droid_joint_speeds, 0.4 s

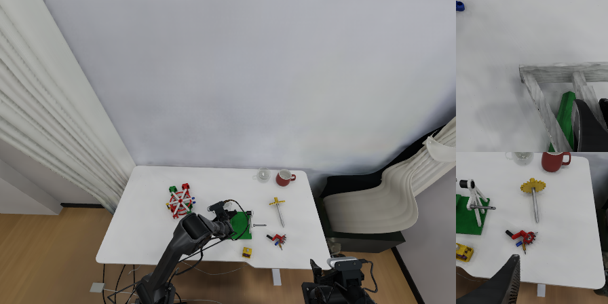R joints 4 2 -27 -1 71 0, 93 -302 346, 75 5 -66, 9 -100 2, 100. L joints -46 131 -60 -78 -34 11, 377 70 97, 68 4 -73, 34 -90 27, 11. Camera -63 62 1103, 66 -1 -75, 1 -100 2

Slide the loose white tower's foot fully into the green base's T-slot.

[0.00, 0.00, 0.00, 0.00, 0.00, 0.00, 0.00, 0.07, -0.28, 0.07, -0.10, 0.41, -0.37, 1.00]
